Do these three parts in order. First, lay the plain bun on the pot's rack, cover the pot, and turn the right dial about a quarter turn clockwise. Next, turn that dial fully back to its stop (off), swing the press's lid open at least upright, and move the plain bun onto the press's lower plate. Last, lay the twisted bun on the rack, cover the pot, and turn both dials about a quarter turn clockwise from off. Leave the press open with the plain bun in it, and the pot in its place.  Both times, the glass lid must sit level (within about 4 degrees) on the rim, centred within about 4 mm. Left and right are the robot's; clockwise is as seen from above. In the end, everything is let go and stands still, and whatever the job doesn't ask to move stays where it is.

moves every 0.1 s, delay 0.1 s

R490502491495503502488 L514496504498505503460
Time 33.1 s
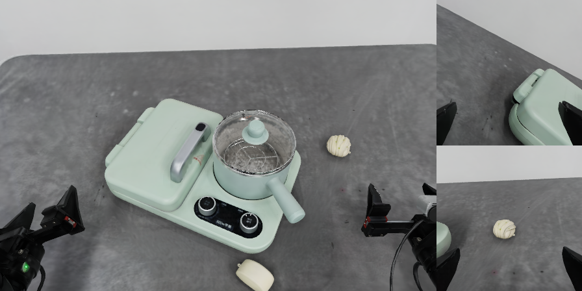C552 R581625324497522597600504502092 L434624319504520598587452506092

R480505482490505504488 L529493508496509507460
R486506481489509504493 L529485509499509508472
R491507480488512504500 L526476511502508508491
R486506479488513505500 L529478512500509508500
R489503481491512506500 L528480511499509507500
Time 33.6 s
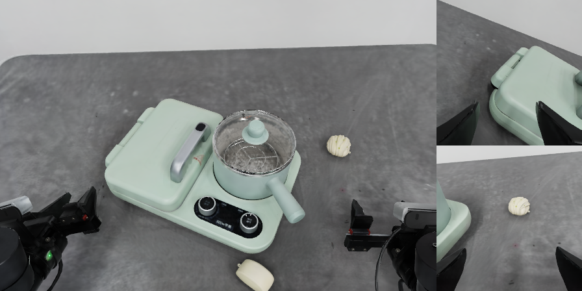C552 R569628314500541591600507497080 L449624323518531593593463495050

R489503481492513507500 L529480511499509507500
R485504479490512507500 L532481512499510508500
R487504481491511506500 L529482511499509507500
R488504481491511507500 L530482511499509507500
R483504480489511507500 L533483512498510508500
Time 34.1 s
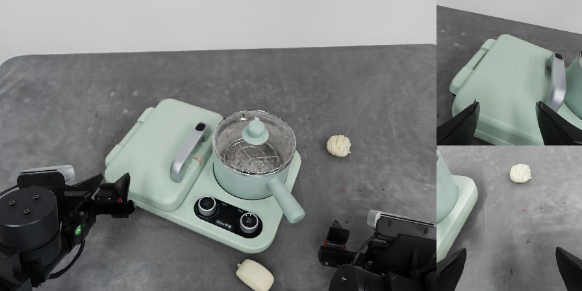C552 R560629305508556583598512482080 L463619327528539587594473482050

R485505481490510505500 L530486510498509508500
R485505481490509505500 L530487510497510508500
R483505481488509504500 L533486511497511508500
R484504484489507503500 L531487509497510507500
R483504485489507503500 L532487509497511507500
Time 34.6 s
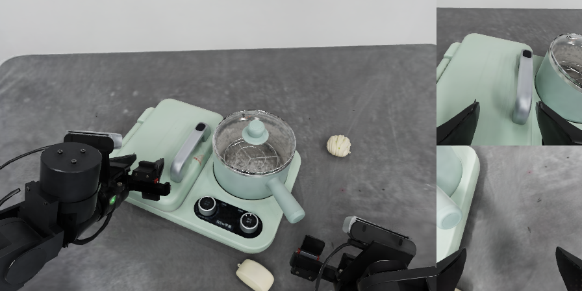C552 R549632296512571569593517467080 L478615332536550579593483467050

R481505485488507503500 L534487510496512508500
R482505487489507502500 L532487509497511507500
R481505490489507502500 L532489508496511508500
R478505492488507503500 L535488509496512509500
R480504494489506502500 L532489507496511507500
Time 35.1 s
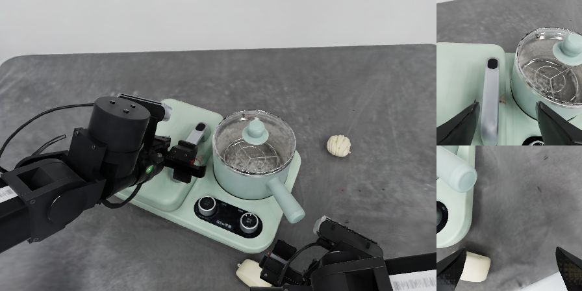C552 R537634290513584553587516454080 L493610337542561567588492453050

R479505498489506502500 L531490507496511507500
R478505502489506502500 L532490508496511508500
R479505503489506502500 L531491507496511507500
R489503501493503500500 L519495503498507505500
R492503501494502499500 L515496503498506504500
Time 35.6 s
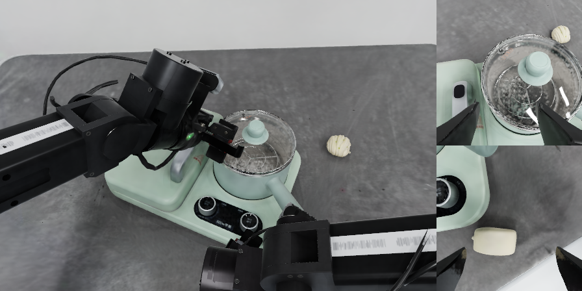C552 R526636290511592537581513443080 L505607341544570556580497440050

R492503502494502499500 L517494504498506504500
R492503502495502499500 L517493505498506503500
R494502501496501499500 L514495503498505503500
R496502501496501499500 L512496503499504502500
R498502502496501498500 L512497502499504502500
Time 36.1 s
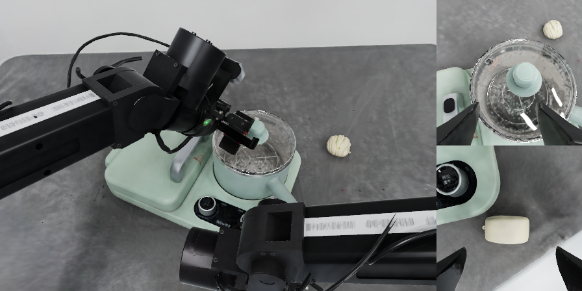C552 R520637290509595530579511439080 L510606343544574551576499435050

R498502501497501498500 L511496502499503501500
R499502501497501498500 L511496502499503501500
R499502501497501498500 L511496502499503501500
R500502501498501498500 L509497502500503501500
R503502500499500497500 L506497501
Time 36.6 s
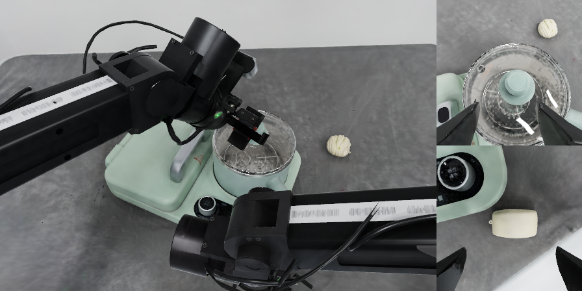C552 R517637291508596526577510437080 L514605344544576548574500432050

R504502500499500497500 L504497501
R505501500499500497500 L504497501
R505501500499500497500 L504497501
R505501500500500497500 L504498501
R505501500 L503499501
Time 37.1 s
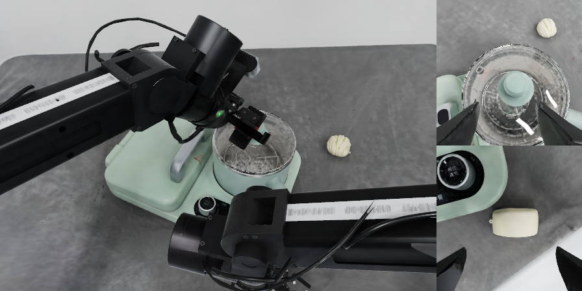C552 R517637291509596525577509437080 L514605344544576548573501432050

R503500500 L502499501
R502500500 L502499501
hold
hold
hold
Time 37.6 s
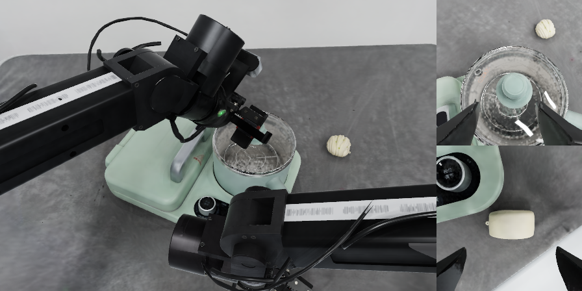C552 R518637291511596525577508437080 L515605344545576548573500431050

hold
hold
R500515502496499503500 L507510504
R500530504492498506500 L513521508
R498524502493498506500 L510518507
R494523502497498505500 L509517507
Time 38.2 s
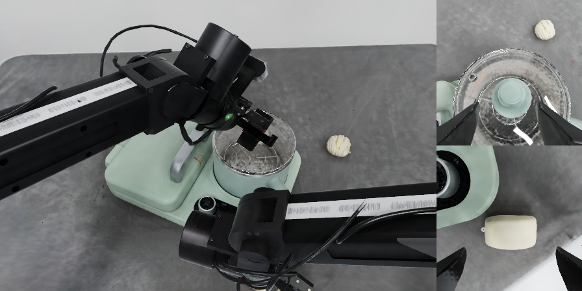C552 R519645292508598519577506437080 L518610346545576547572500431050

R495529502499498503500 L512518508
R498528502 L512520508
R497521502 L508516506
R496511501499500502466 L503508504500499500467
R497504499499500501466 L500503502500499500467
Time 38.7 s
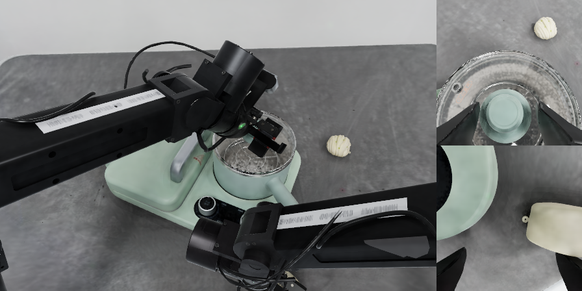C552 R519655293506598519578507438067 L523617349546576547572500430037

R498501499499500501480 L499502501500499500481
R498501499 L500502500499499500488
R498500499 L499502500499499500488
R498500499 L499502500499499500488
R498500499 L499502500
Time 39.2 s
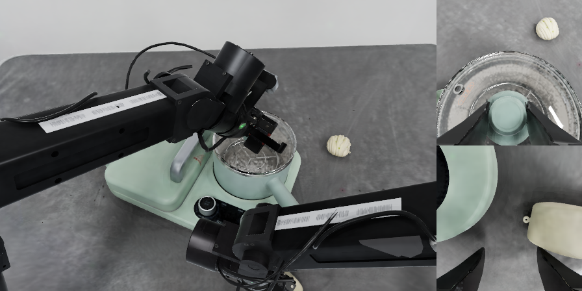C552 R519655293506598519578507438047 L523617349545576548572501431030

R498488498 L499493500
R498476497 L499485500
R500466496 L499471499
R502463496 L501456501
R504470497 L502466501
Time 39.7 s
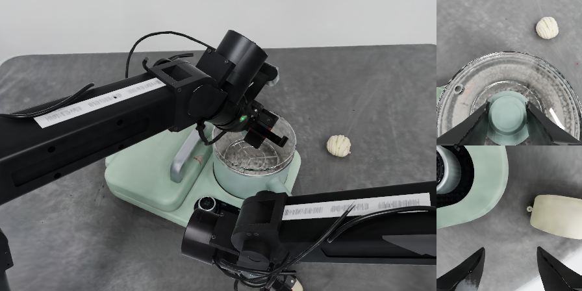C552 R517644292504598519578508438047 L522609349544577546573500432030

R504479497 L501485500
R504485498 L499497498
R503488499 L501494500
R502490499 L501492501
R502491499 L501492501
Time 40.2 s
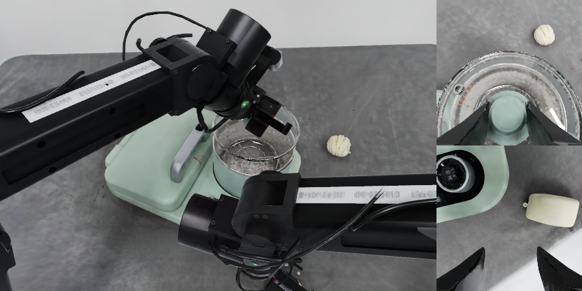C552 R518637292506598518578507438047 L522607349543578546573500432030

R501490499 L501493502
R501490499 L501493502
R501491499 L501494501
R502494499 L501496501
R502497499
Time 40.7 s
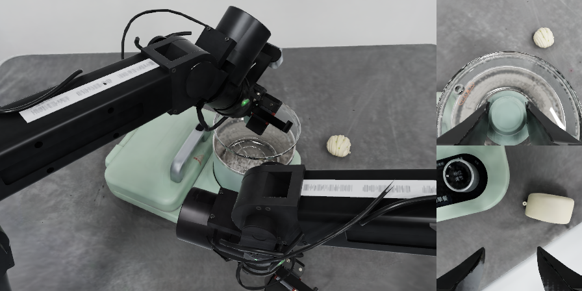C552 R518634292506598518578507438047 L523605349544576547573500432030

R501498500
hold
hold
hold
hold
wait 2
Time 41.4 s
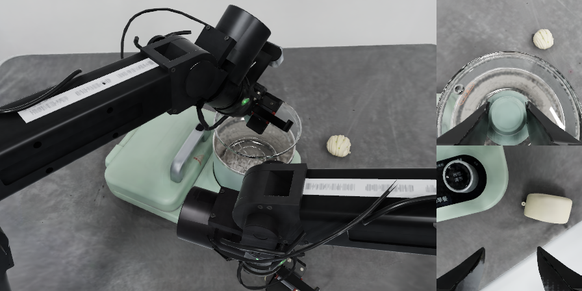C552 R518633292506598518578507438047 L523605349544576547573500432030

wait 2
R503501500500491500509
R506502499499483499509
R507504499498478498506
R507505499498477498500
R506505499498476499500
R506505499498476499500
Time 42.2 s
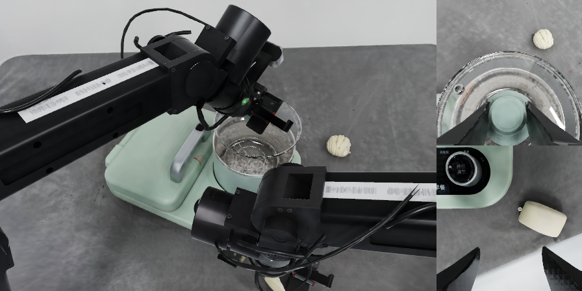C552 R522634292503598518593504464056 L523605349544576547573500432030

R505505499498476499500
R505504499498476499500
R505504499498476499500
R505504499498476499500
R505505499497476500500
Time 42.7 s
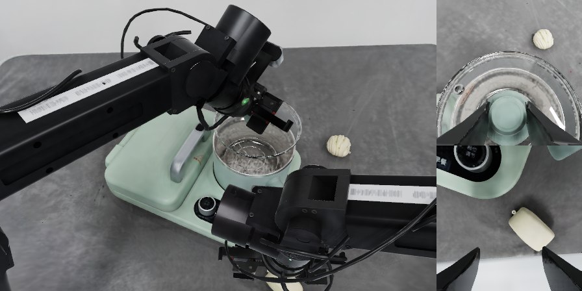C552 R526636291500599515600500499056 L523605349544576547573500432030

R505504499497476500500
R505504499498476500500
R505504498498476500500
R505504499498476499500
R504504499498476500500
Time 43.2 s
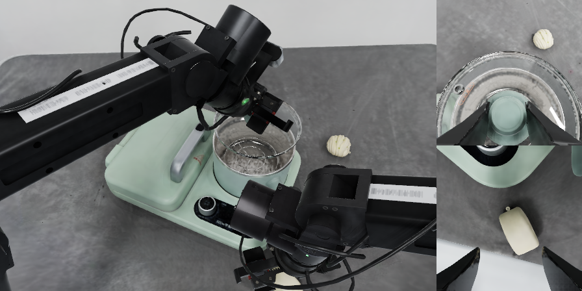C552 R530637291498599511594499534056 L523605349544576547573500432030

R504506499498476500500
R504506499498476500500
R503513499498477500500
R502519499498479501500
R499528500499486501500
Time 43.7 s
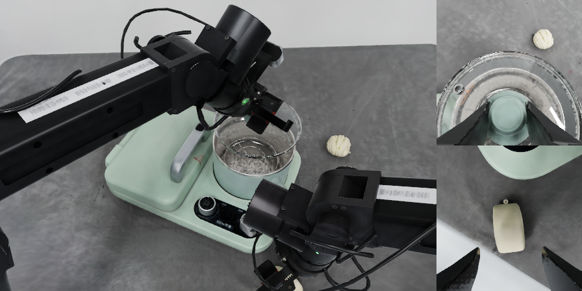C552 R534642291497600506577498564056 L523605349544576547573500432030

R495534502500493502500
R493529502500498503500
R493521503500499503500
R493511502500499503470
R495505501500499502470
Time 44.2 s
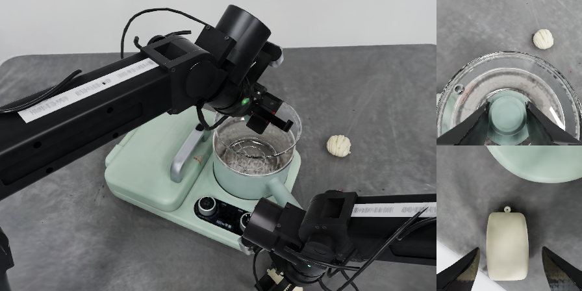C552 R534654291497600506573498568044 L523605349544576547573500432030

R496502500499499502483
R497502499
R497501499
R497501499
R498501500
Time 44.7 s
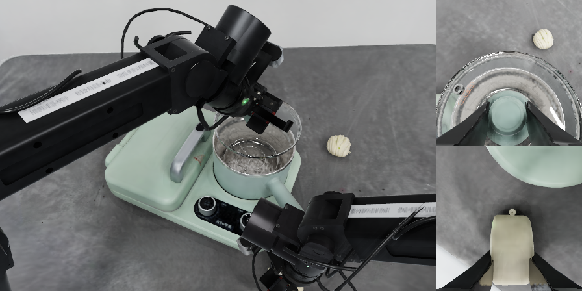C552 R533654291497600506573498568027 L523605349544576547573500432030

R499489499
R500476499
R501465499
R502463498
R504459497
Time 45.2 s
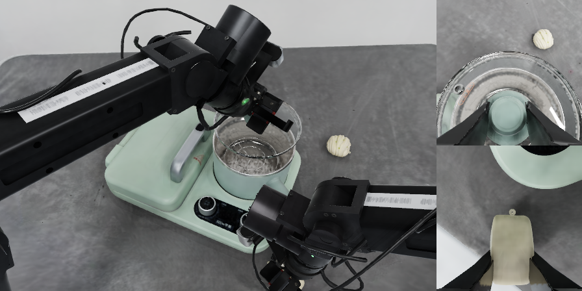C552 R532643291494600506573500569027 L523605349544576547573500432030

R504456498
R504472498
R504490498
R504499498
R501498500
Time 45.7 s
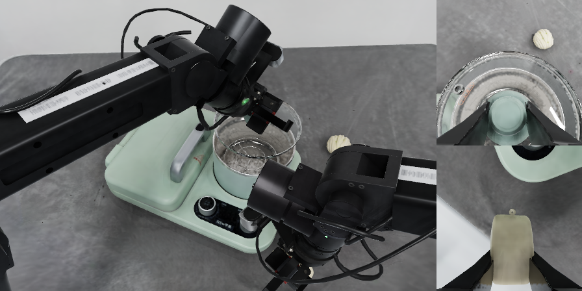C552 R533632291495600505572500569027 L523605349544576547573500432030

hold
hold
hold
hold
hold
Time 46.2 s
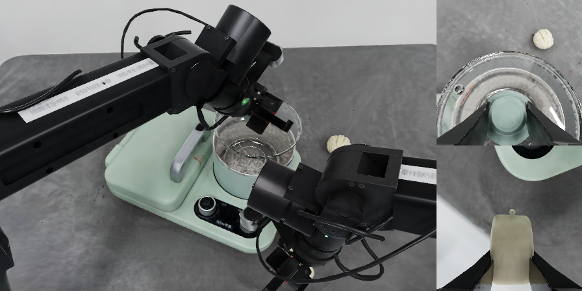C552 R533632291496600505573500569027 L523605349544576547573500432030

L485500499500497500490
L469500498500494500490
L464499499500493500490
R498491511 L465496501501492500490
R496481523501500501500 L466498500501492500490
R495477528 L464499499500492500490
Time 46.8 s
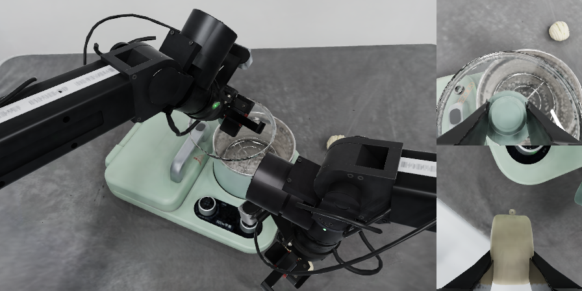C552 R532628295495600506574500567027 L508605347540576551579500438030

R496477527501498500500 L463499500501492500490
R497478526 L463499500501492500490
R497478527 L464499499500492500490
R496480528500497499500 L463499499500492499490
R495483529499497500500 L463499498500492500490
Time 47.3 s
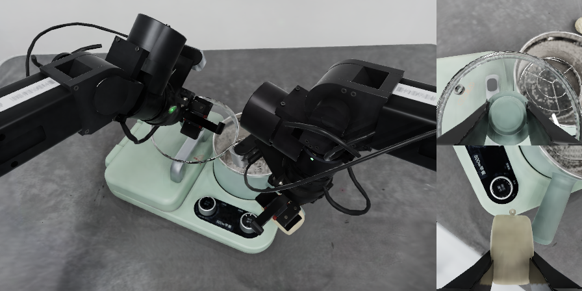C552 R528616310494599509574499568027 L491605347533576556586501448030

R495484529 L464500497500493500490
R494489531499498500500 L464500497500493500490
R494493532 L464501497499493500490
R494495533500497500500 L465501496499493500490
R493500534 L478502496499496500490
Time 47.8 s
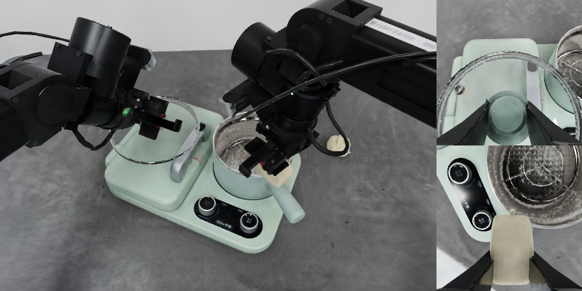C552 R525610327494599510573497568027 L474604346526575560592500460030

R492506534 L491502497
R493509535 L499502497
R493514533 L499501497
R493518531 L499501498
R493518526 L499501498
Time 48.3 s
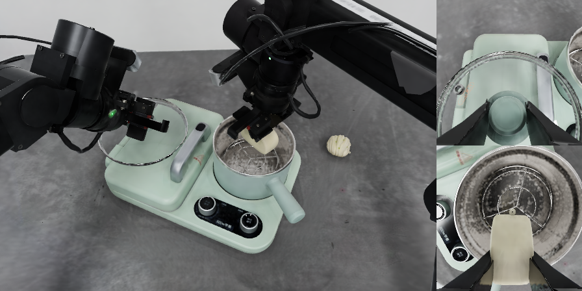C552 R522614344495599510572497569027 L472604345525576560592500461030

R494525515498498500500 L499501498
R496529506498498500500
R497529502497498500500
R496519502
R497516502
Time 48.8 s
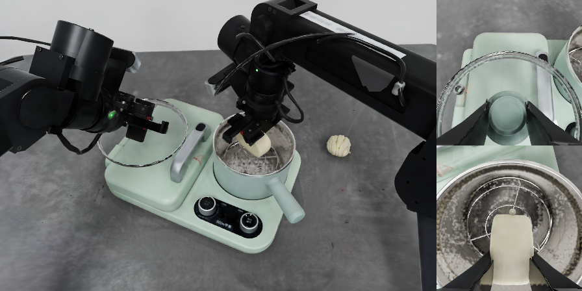C552 R521624348497600508571497570027 L472604345526576560592500461030

R497516501498499501500
R498516500
R498514500498499500500
R498513500
R498512500
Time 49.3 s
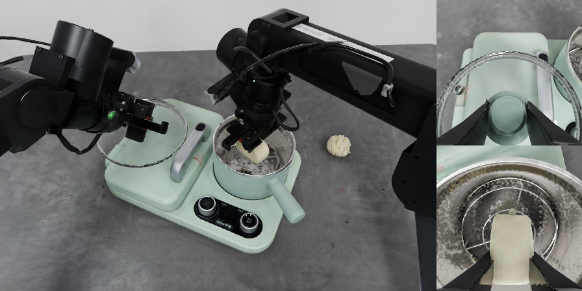C552 R521630348497600506571497570027 L472604345526576560592500461030

R498512500
R498512500498499500500
R498511500
R499508499498499500520
R499505499499499501520
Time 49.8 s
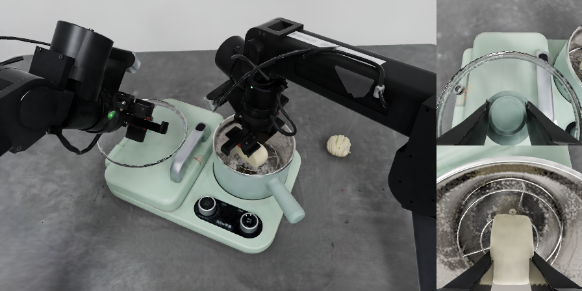C552 R521633348498600506571497570036 L472604345525576560592500461030

R498505499499499501511
R498504499
R498502500
R498502500
R499502500
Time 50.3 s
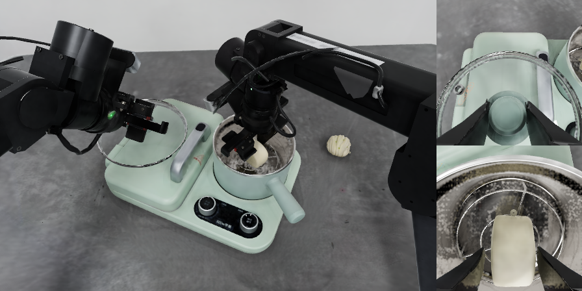C552 R521633348498600505571498570047 L472604345525576560592500461030

R499502500
R500502500
hold
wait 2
R500486500
R500471500
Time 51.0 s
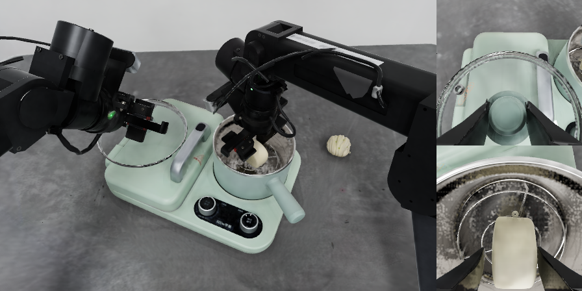C552 R520633348497600505571499571047 L472604345525576560592500461030

R501467498
R504475483500496498500
R506482470500492496500
R505483473502492496500
R505491474504491497500
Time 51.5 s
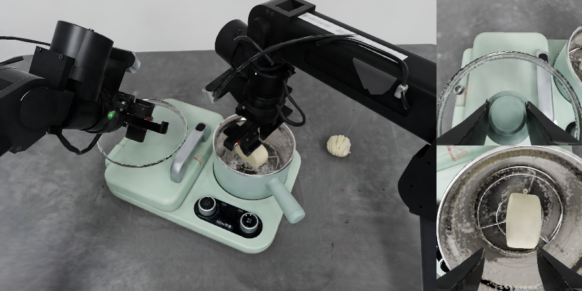C552 R521621341498600505565497576047 L472604345525576560592500461030

R508500469504490496500
R506502466505488496500
R502499479504492498500
R503500480504492498500
R506502473505490497500
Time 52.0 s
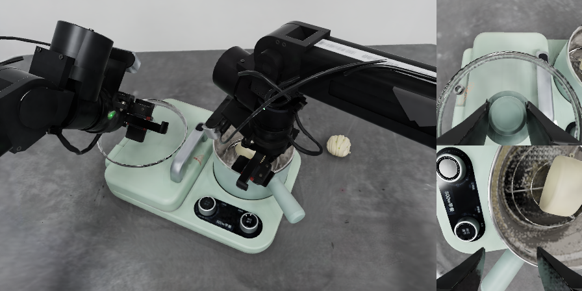C552 R524623327502600509553491584047 L472604345525576560592500461030

R506501465506488496500
R503499479505492498500
R504500480504492498500 L513499501500503500490
R506502473505491497500 L526500502500505500490
R506501465505488497500 L534499502501507500490
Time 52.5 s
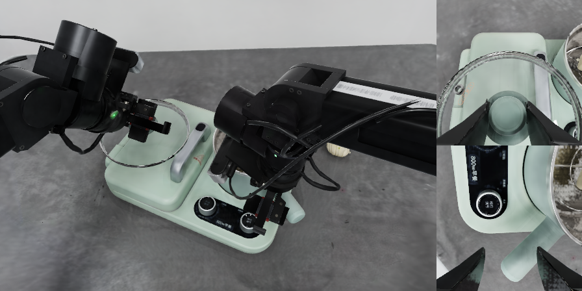C552 R527624312505599514537485592047 L476605345528576558590500457030

R504500479504493498500 L522498503501504500490
R504500480504493498500 L522497504502503500490
R506502473505491497500 L527498505501504500490
R506502465505489497500 L534498504501506499490
R504500479504494499500 L523498503501503499490
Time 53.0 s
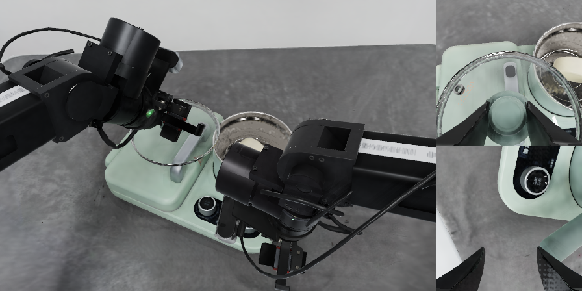C552 R530626297507598520518479596047 L489605346532577556586501449030

R503498493503499500500 L525498503501504499490
R502497501 L533498504501505499490
R501497502 L535499503501506500490
R501497502 L535499503501506500490
R501497502 L534498504501506500490
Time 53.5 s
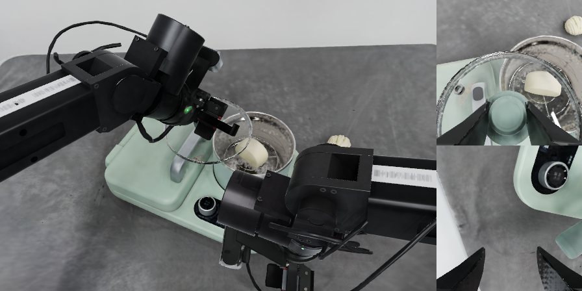C552 R530626295507597522516478596047 L504605347538576553580501441030

R501497501 L531500503500506500490
R501498501 L519501502500504500490
L516501501500503500490
L517500501500503501490
L518500501500503501490
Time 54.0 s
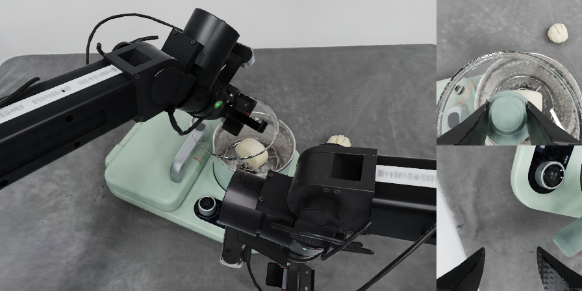C552 R530626296506597523517476596047 L514604349542576550576500435030

L514501501500503501490
L511501501
L510501500
L510501500500502500490
L509501501
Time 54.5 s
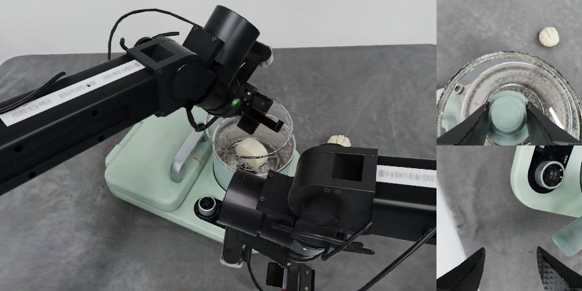C552 R530626296506597523517476596047 L520605349543576549574501433030

L509501501500502500490
L508501500
L505501500
L503501500
L502501500
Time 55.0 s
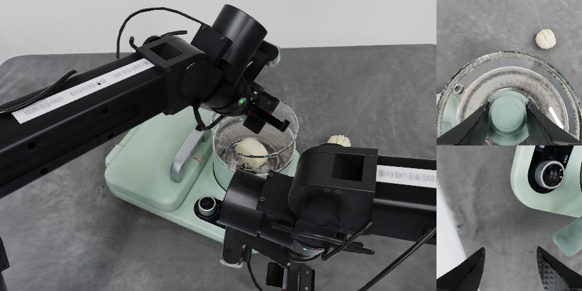C552 R530626296506597523517476596047 L521605349544576548573501432030

L502501500
L503501500
L502501500
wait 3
L500510500
L499518499
